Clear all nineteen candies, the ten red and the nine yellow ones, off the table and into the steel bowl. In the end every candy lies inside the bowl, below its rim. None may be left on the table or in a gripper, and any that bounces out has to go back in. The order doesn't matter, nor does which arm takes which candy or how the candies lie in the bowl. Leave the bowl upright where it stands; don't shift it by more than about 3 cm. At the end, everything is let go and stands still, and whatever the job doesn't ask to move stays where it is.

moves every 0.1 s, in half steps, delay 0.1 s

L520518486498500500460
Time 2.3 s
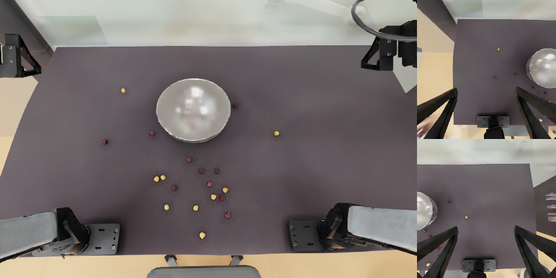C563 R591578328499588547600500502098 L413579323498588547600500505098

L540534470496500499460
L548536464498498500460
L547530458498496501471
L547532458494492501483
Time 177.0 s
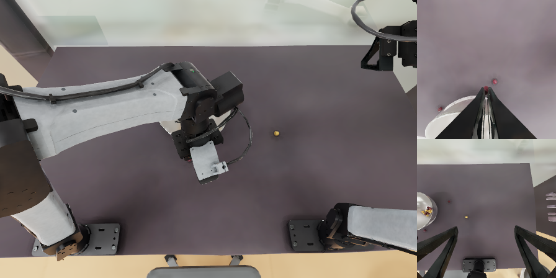C563 R592578328499588547600500501098 L500633303506600494408503462008

hold
hold
hold
hold
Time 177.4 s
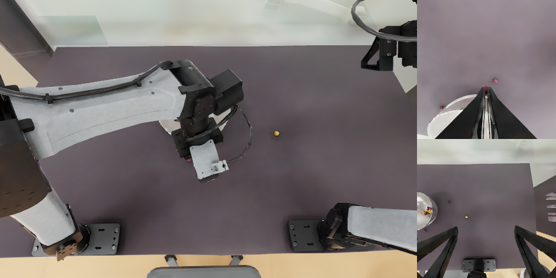C563 R592578328499588547600500501098 L500633303506600494408503462008

L492470515499496498500
L486438532497494495500
L490420553496490489500
L494418560495492485500
L499470564493494486500
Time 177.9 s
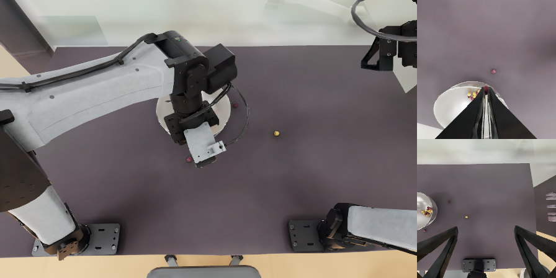C563 R592578328499588547600500501098 L497619310510599494411506454008

L505526567490496489500
L505560550486498497500
L509572549487498495500
L512570552490496491500
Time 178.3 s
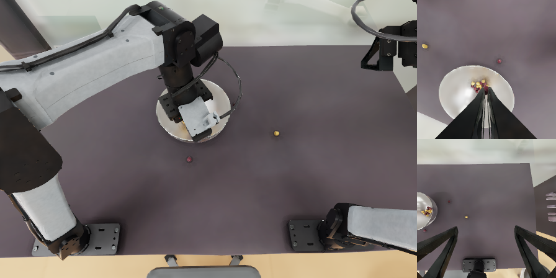C563 R592578328499588547600500501098 L497621320516598491414509449008

L510564545491496494500
L508572543489496493500
L510568544492498492500
L509568541489496493500
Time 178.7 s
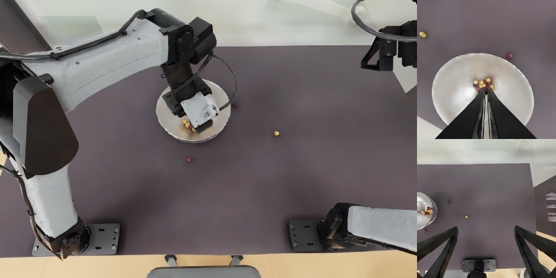C563 R592578328499588547600500501098 L497629329522597489417512445008

L506554526491500496500
L509550514495502497500
L508548508
L505556503494502501500
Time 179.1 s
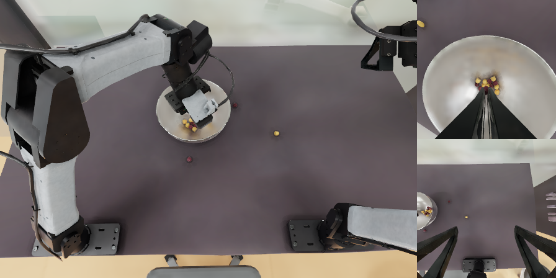C563 R592578328499588547600500501098 L499634334526596490419516444008

L497562495491502504500
L494566490488502506500
L493562488488502506500
L492562490488502506500
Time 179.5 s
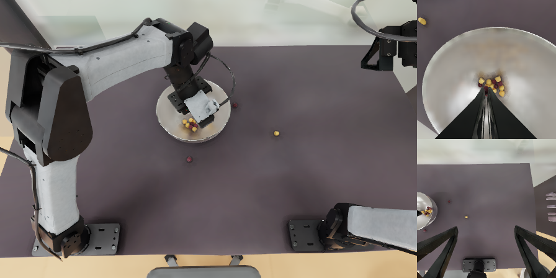C563 R592578328499588547600500501098 L499637335526596490419516443008

L492562490488502506500
L490562489490502506500
L491556488490502506500
L491548486490502506500
